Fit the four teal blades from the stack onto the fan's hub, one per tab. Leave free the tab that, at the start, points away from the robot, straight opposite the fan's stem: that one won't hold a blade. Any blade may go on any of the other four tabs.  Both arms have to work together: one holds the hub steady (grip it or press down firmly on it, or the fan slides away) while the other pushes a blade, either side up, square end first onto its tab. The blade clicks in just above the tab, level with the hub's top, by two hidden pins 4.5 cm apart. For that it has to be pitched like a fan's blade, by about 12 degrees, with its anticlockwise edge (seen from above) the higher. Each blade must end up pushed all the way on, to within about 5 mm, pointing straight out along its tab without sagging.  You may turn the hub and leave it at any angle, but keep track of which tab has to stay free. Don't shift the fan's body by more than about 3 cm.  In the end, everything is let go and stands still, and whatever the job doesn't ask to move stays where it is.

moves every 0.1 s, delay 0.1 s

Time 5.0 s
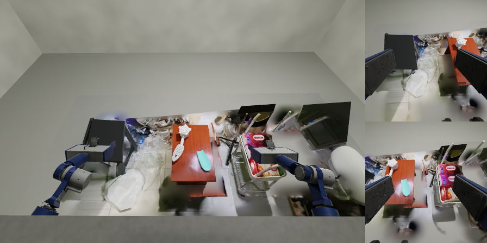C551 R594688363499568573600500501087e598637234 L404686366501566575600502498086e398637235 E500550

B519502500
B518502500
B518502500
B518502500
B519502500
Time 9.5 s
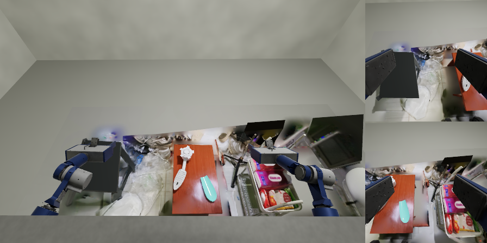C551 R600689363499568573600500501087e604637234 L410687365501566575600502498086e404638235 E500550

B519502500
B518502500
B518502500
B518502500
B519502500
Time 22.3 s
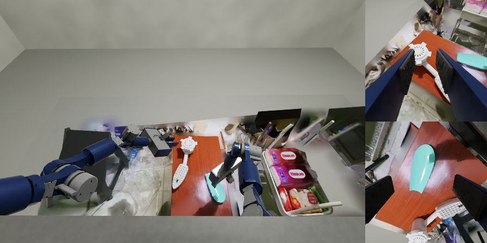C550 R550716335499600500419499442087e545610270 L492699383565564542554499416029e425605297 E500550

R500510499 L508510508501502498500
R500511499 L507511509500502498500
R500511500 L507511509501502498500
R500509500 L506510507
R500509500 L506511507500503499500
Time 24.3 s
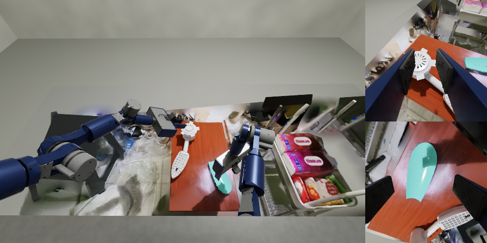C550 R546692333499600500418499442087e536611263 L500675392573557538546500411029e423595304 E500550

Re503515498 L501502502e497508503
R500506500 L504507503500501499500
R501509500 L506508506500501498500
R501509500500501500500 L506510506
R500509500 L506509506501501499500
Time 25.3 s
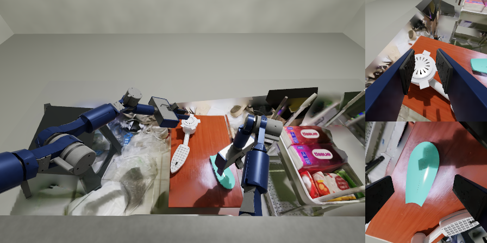C551 R550684331500600499418499442087e540613262 L506667394575555537544501410029e427593304 E500550

R500506500 L503506503501501499500
R500505500 L503504504500501499500
Re504515501 L501502502e500507502
R500505500 L503504504500501499500
R501506501 L505506504
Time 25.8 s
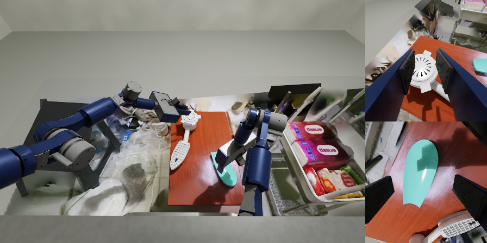C550 R549671333499600499418499442087e540608265 L508655398576554536542500409029e427585308 E500550

R501507500 L504508504500502499500
R500506500 L504507504
R500506501 L504507505501502499500
R500506500 L504506505
R500505500 L503506503
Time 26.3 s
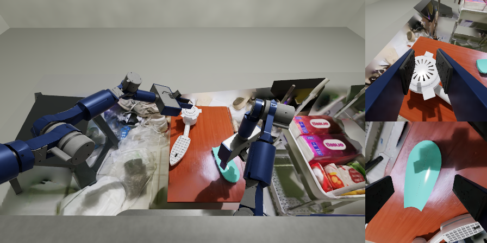C550 R551665334500600499419499441087e541608268 L509649401577552536542501409029e428583309 E500550

R500505500 L503505503
R500504501 L503505503500501499500
R500504500 L502504502
R500505500 L502504502
R500503500 L503503503
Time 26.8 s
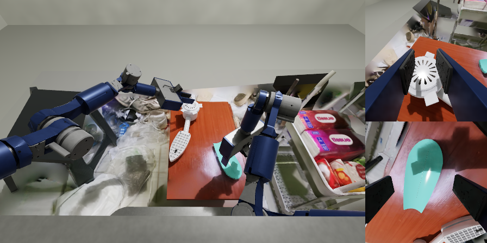C551 R551656330500600500418499443087e538605266 L512640399579551533538501408029e428578309 E500550

R500504501 L502504503501501499500
R500504500501501500500 L502504502
R500504500 L502504502
R500503500e498515507 L502503502
R500504500 L502504503
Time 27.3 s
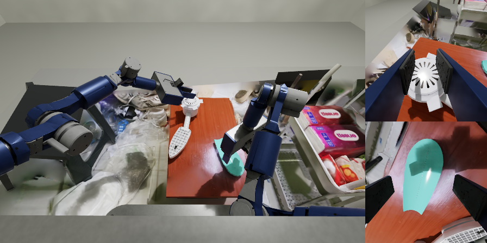C551 R548651331499600500418500443087e535604269 L510634401580550533538501407029e426576310 E500550

R500504500 L503503503500501500500e498520502
R500503500e497513508 L502504502e498518501
R500503501e498509505 L501505501
L500503500
hold
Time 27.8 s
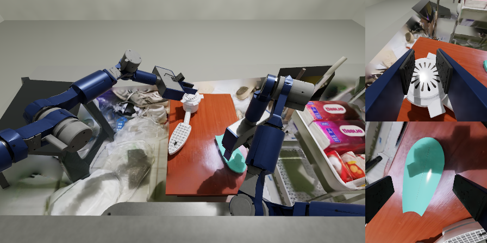C551 R550644333500600500418500443087e536601272 L513628403580550533537501407029e428573312 E500550

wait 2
L502501498e501501500
L506502495499501500500e503505498
L510503491497501501500e505509496
L514504487496501501500e508513494
L515504487496500502500e510517492
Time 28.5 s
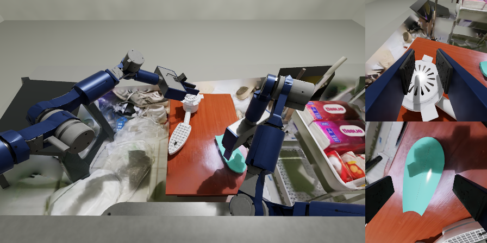C551 R550644333500600501418500443087e536601272 L516628400580552531536499407029e429574311 E500550

L514505488495498503500e511517491
L510504490495497503500e513518489
L505503494495494502500e514519488
L500502499495491502500e513520486
L494503502495489503500e513517486
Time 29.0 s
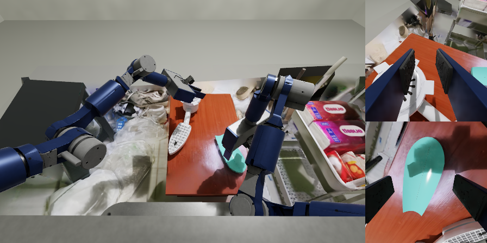C551 R550644333500600501418500443087e536601272 L521629396575558531544491411029e436584305 E500550

L488502505495487503500e513516486
L484502507496487502500e512514487
L481502508496487501500e510512488
L481502507496488501500e509509490
L485501505497490501500e507507492
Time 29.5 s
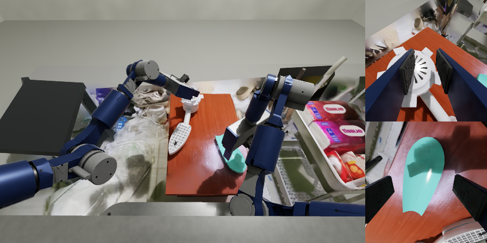C551 R550644333500600501418500443087e536601272 L513630399564563543564486425029e441591299 E500550

L491501502498494500500e504505495
L497502500e501502498
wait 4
Re501500501
R498500504500499500500e502499503
R495500508500497500500e503498506
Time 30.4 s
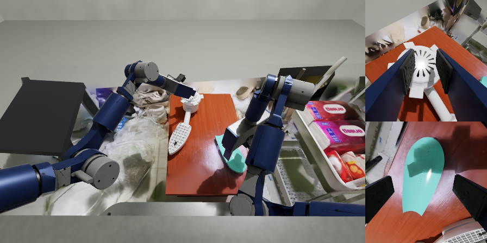C551 R549644333500600500418500443087e536601273 L510630400561564546570484430029e443593297 E500550

R493500512500496499500e505498509
R492501515500496499500e507498512
R491501518499495499500e508496514
R490500519499494499500e509495517
R490500520499494499500e511494518
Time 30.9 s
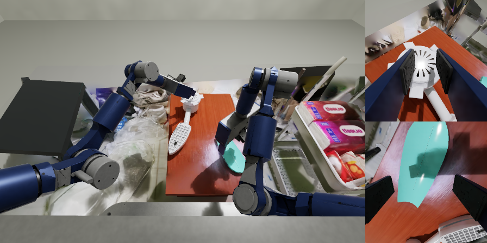C551 R544645340501600499423500436087e539599278 L510630400561564546570484430029e443593297 E500550

R491501520498494498500e512492519
R492501520498494498500e513491521
R493501519498494498500e514489522
R495501517497495497500e515486523
R498501515495496497500e516483524
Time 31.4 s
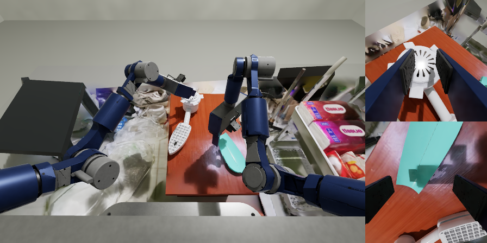C551 R539646350504600495431499428087e546594289 L510630400561564546570484430029e443593297 E500550

R501500513494497497500e517480525
R504500510494498497500e518480523
R508500506494499498500e518479521
R511498503493501498500e519477520
R513496500492502497500e519473520
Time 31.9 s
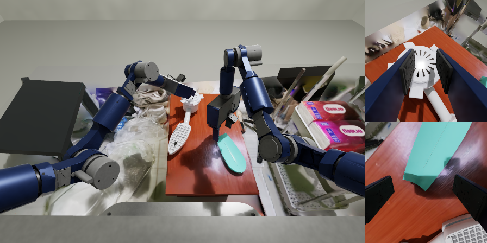C551 R541646355510598483434494425087e555583301 L510630400561564546570484430029e443593297 E500550

R515494498492503498500e519472518
R517493495492505498500e519472516
R518492492492506498500e519472514
R517490489492506499500e520473511
R517488487492507500500e520474509
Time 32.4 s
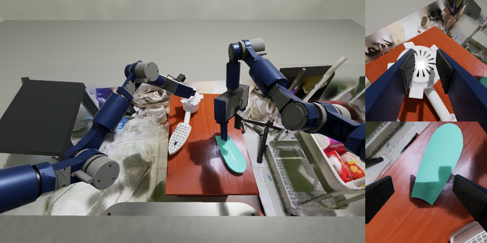C551 R549643351512594467428486432087e565567310 L510630400561564546570484430029e443593297 E500550

R517487486492508500500e517473507
R515487485493508499500e514472505
R512486484493508500500e513472504
R511486484493508501500e514476503
R509487485494508500500e513479501
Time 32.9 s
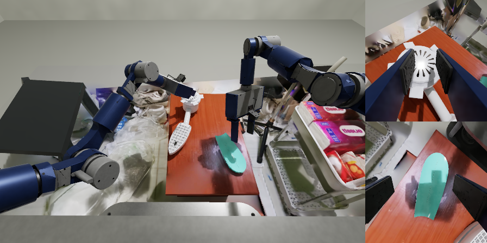C551 R557636343506588453419477447087e574552314 L510630400561564546570484430029e443593297 E500550

R507488486495507500500e510481500
R505489488496505501500e508483499
R504491490497505501500e506486499
R503494493498504500500e505491499
R502497497e503497500
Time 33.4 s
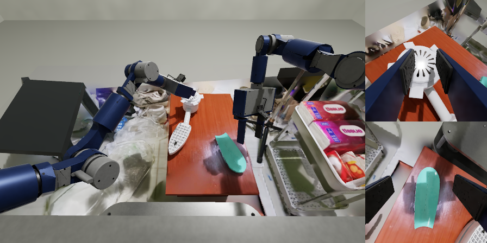C551 R560630336500584445414472458087e579543314 L510630400561564546570484430029e443593297 E500550

Re501500500
hold
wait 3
R498501500e500501500
R493504500501500502500e498497499
R486507500503499503500e495491498
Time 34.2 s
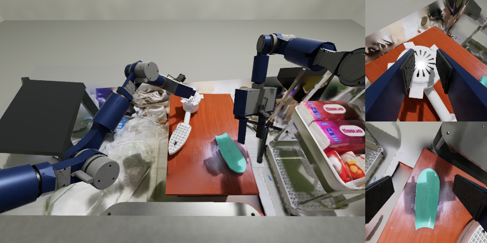C551 R560630336499584445413472459087e579541314 L510630400561564546570484430029e443593297 E500550

R480511500505498503500e492486496
R475513500507498504500e490482494
R473514498508499504500e489478493
R472515497509500504500e487476491
R473516495510501503500e485475489
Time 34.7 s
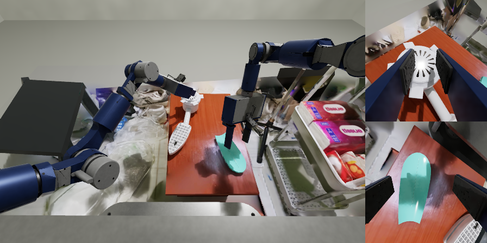C551 R548637335493589456416471454087e575534311 L510630400561564546570484430029e443593297 E500550

R478517494511503502500e485475487
R484515494511505501500e485475486
R492514495511506499500e485477485
R499513495512506498500e485478484
R507511496512507497500e486479484
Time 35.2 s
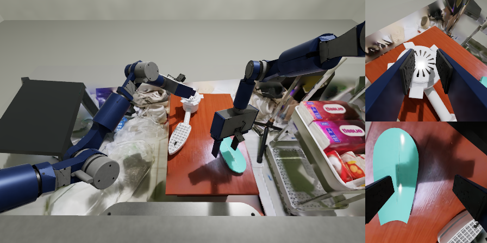C551 R539646332489597476412480456087e567521304 L510630400561564546570484430029e443593297 E500550

R513509498511508496500e487482484
R518506499510508495500e488485485
R521503499510507494500e490487486
R520502499508505495500e492489488
R516501499505504496500e494493492
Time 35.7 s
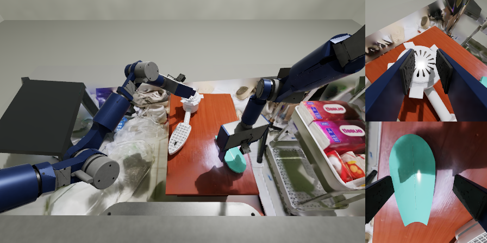C551 R548650331496600496406495466087e561512296 L510630400561564546570484430029e443593297 E500550

R510500500503503497500e497496495
R503500500e499498498
hold
hold
hold
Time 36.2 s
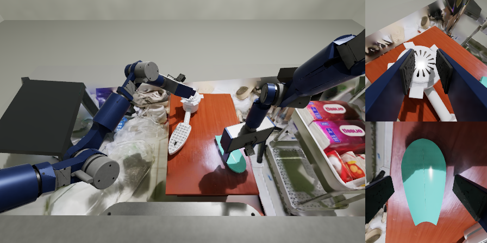C551 R551650331500600500405500469087e559510295 L510630400561564546570484430029e443593297 E500550

hold
R500502500
R500504500 L500501500
R499505501 L500502500
R499505501 L500502500
R500504501501499500500e490504497
R500504501e488504496 L500502500
R499504500 L500502500
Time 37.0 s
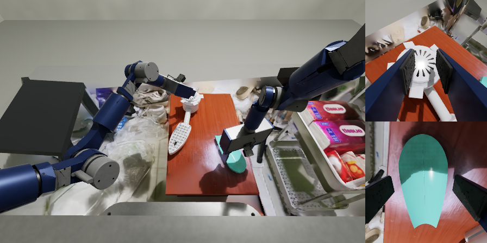C551 R551652332500600501405500468087e557512295 L510630400561564546570484430029e443593297 E500550

R499503500
R500503500 L500502500
R500504501 L500503500
R500505501 L499503500
R500505500 L500502500
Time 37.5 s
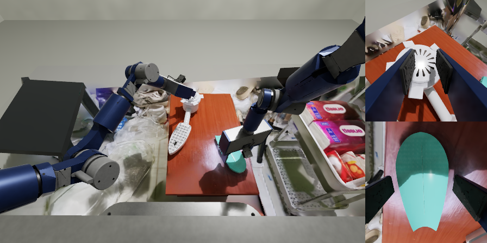C551 R551654332500600501405500468087e556514295 L510631400561564546570484430029e443593297 E500550

R500504500e493505499 L500502500
R500503500e492504498 L500502500
hold
hold
hold
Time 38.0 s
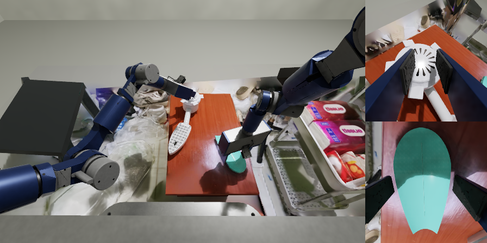C551 R551656332500600502405500468087e554515295 L510632400561564546570484430029e443593296 E500550

hold
R500501500499500501500
hold
hold
hold
hold
hold
R501500500
R501499500
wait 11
R500500500500501499500
hold
hold
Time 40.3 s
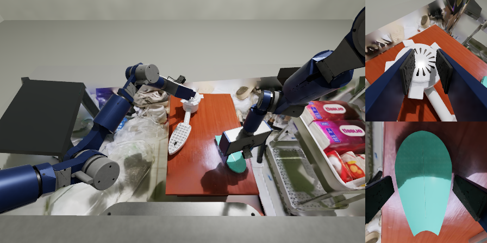C551 R551656332500600501405500469087e555515295 L510632400561564546570484430029e443593296 E500550

hold
hold
R499500500
R498500500500499500500
hold
hold
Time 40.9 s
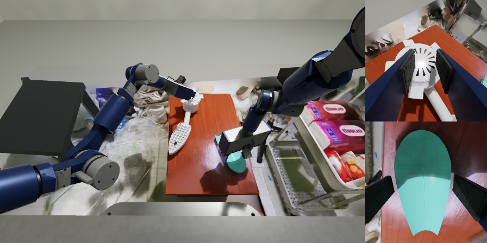C551 R551656332500600501405500469087e554516295 L510632400561564546570484430029e443593296 E500550

hold
hold
R500500500500500500484
R500500500500500500484
R500500500500500500494
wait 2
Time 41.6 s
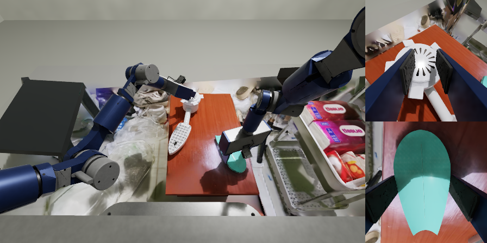C551 R551656332500600501405500469074e554515295 L510632400561564546570484430029e443593296 E500550

hold
R500500500500500500507
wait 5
R500498500 L499505499
R500497500 L498509498
R500497500 L497510498
R500498500 L498508499
R500496500 L499504501
R501493500 L500502502
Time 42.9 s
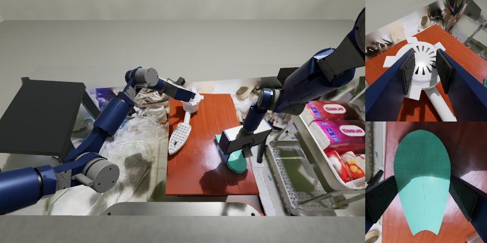C551 R551654332500600501405500468074e554514294 L510634400562563547569485430029e443595296 E500550

R500493500 L500502502
R500494500 L500502502
R500494500 L500502502
R500495500e494498495 L500502501
R500496500e494499495 L500502501
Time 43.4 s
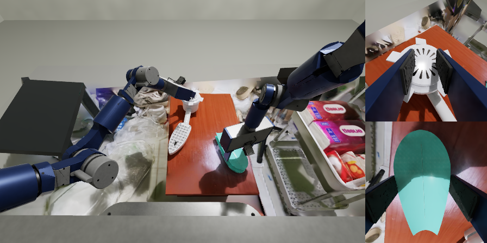C551 R551651332500600501405500468074e554512293 L511634402562563547569485430029e442593297 E500550

R500496500 L500502501
R500497500 L500502500
L500502501
L501502502
L501502502
